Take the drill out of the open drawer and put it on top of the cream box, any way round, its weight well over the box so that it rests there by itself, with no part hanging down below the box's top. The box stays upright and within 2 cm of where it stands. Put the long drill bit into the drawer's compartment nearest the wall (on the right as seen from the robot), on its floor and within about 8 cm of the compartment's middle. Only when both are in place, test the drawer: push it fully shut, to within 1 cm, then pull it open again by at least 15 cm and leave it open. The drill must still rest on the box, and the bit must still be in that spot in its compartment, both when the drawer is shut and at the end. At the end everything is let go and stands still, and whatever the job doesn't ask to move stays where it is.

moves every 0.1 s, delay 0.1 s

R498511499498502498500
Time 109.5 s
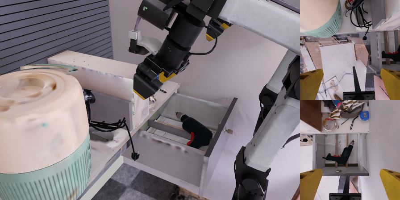C530 R563572495457588522550502587094 L502572385460588523552501585094

R497523497496503497500
R495535496494505496500
R495539495493506496500
R495538494493507496500
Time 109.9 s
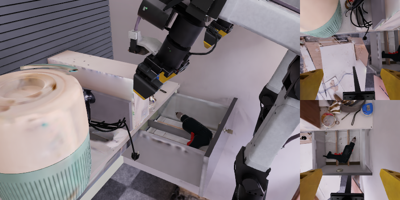C530 R561581494462591517551505586094 L502572385460588523552501585094

R495538494493508496500
R495538494492508496500
R495541495492509495500
R495530497494507496500
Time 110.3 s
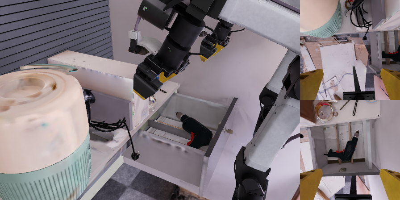C530 R560594492467594512557510582094 L502572385460588523552501585094

R495532496493506496500
R494534496493506497500
R494542494491507495500
R495533494493505496500
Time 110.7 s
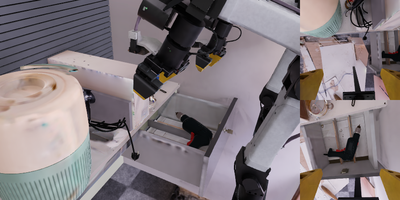C530 R558606491472596507562512578094 L502572385460588523552501585094

R495532494493505497500
R493534493492505498500
R493542491490506497500
R494533491491505497500
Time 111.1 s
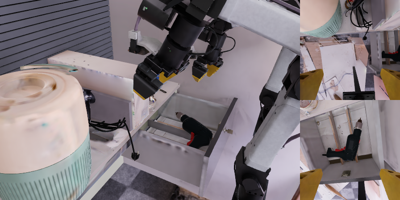C530 R557618490477597502566514574094 L502572385460588523552501585094

R494531491491504498500
R492534492491504499500
R493542491489505498500
R497533490491504498500
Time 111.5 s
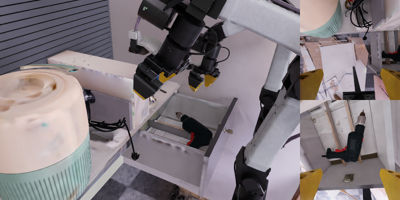C530 R555629489480598496570517569094 L502572385460588523552501585094

R497531491491504498500
R495534493492504499500
R496542493490504498500
R500533492491503498500
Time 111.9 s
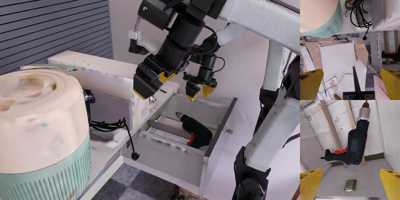C530 R554641488482598490573520566094 L502572385460588523552501585094

R500528494492503499500
R498525496494503501500
R499526497494503500500
R502524496494503499500
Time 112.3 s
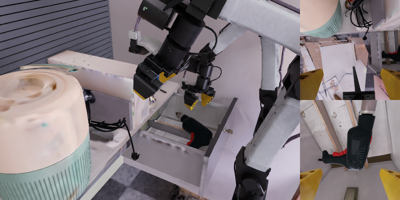C530 R554651486484597484574523564094 L502572385460588523552501585094

R501519498495503500500
R501513499496503500500
R501511499496503500500
R500510499496503500500
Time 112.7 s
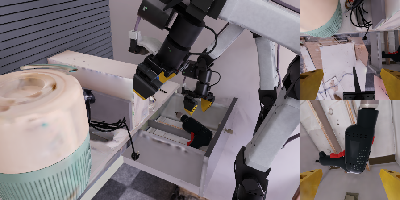C530 R554656486485597482575524562094 L502572385460588523552501585094

R501511499496503500500
R501511499496503500500
R500511500496503501500
R501510499496503501500
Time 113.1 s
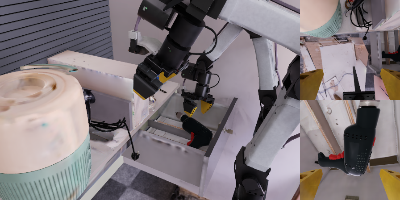C530 R554659486485597480575524561094 L502572385460588523552501585094

R501507499497502500500
R501505499497502500500
R500503499498502501500
R500502499
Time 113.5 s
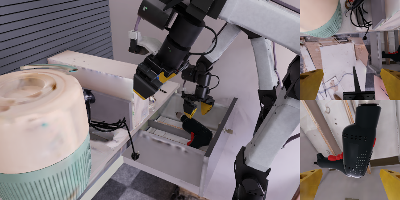C530 R554661486485597479576525560094 L502572385460588523552501585094

R500502499
hold
hold
hold
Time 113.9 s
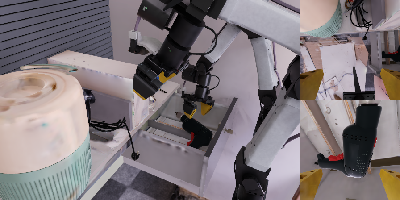C530 R554661486484596479576526560094 L502572385460588523552501585094

hold
hold
hold
hold
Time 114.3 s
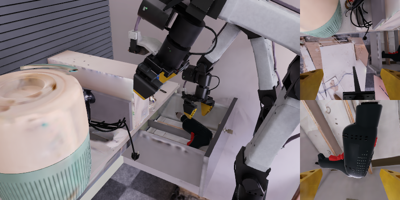C530 R554661485484596478576527559094 L502572385460588523552501585094

hold
R501511501
R501522502
R503530500499500500500
R504529499498500501500
R503523499
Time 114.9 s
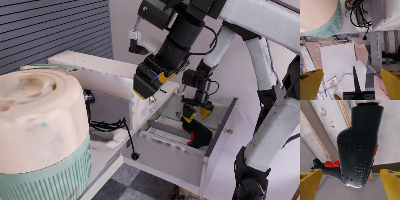C530 R554669486482596478577527558094 L502572385460588523552501585094

R501518498497499503500
R499515498497498504500
R499513497496498504500
R499510496496497504500
